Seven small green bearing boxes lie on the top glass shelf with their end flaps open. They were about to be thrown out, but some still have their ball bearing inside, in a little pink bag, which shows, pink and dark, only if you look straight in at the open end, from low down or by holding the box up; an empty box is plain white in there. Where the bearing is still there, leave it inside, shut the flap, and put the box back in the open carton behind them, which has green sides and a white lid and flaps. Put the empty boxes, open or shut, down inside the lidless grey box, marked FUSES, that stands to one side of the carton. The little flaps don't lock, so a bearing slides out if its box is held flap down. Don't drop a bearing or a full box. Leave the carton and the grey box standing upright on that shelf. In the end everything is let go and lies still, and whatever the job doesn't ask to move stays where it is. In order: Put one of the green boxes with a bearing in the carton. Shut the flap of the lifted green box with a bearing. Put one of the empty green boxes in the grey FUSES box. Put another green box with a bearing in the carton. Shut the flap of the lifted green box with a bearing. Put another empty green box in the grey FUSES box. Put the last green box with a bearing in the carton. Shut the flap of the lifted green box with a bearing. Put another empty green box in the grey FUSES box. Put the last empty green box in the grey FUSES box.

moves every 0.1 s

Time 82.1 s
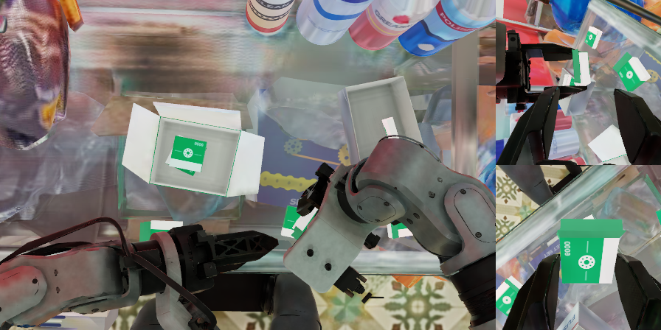C587 R525655236479593471423503563038e557598211 L510647230590543510462587468043e429612209

R489497500495509506490 L502501496498502499500
R489497500495508506490 L502500497
R489497500495509507490 L502500496
R489497500495509507490 L501500497
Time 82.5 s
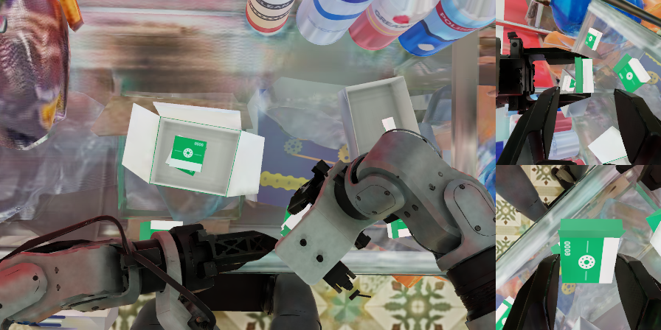C587 R522656235471590467429503571038e557599211 L510647230590543509462587468043e429612209

R491497500496508506490 L501500497
R492497500497506506490 L501500496
R494497500498504504490e497496500 L501500497
R496496501499502503490e497495500 L501500497
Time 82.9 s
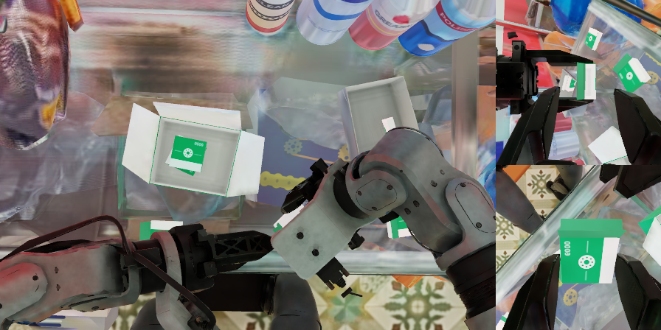C587 R520656235466588466434503575038e557599211 L510647230590543509462587468043e429612209

R498496501 L501500496
R498497501 L501500496
R498497501 L502500496
R497497501 L502500497
